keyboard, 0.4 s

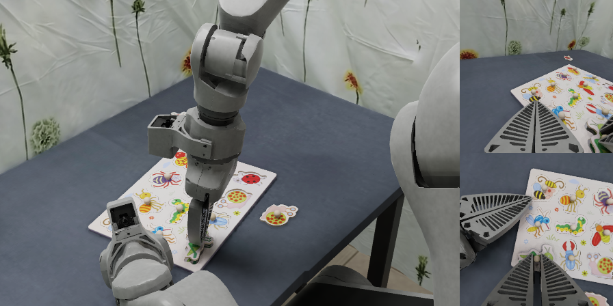R -51 716 790, -13 99 5, 31 -1 95, 11. L -166 730 804, -21 46 86, 95 -12 30, 0. Camera 752, 0 57 82, 100 0 0

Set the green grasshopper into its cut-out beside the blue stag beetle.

R> w1 x6
